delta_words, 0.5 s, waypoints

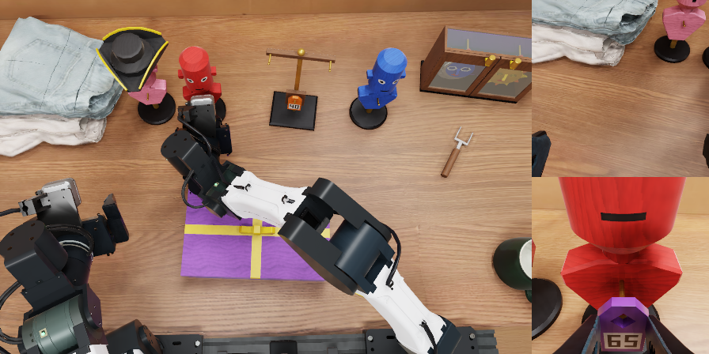R -124 813 420, -9 36 93, 100 1 10, 27. L -293 698 192, -18 58 80, 98 -1 22, 91. Camera 899, 0 94 33, 100 0 0

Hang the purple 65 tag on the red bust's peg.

R left 2 up 3 away 14 tipaway 1 cw 1 tipleft 1 close 6 L right 0 tipaway 0
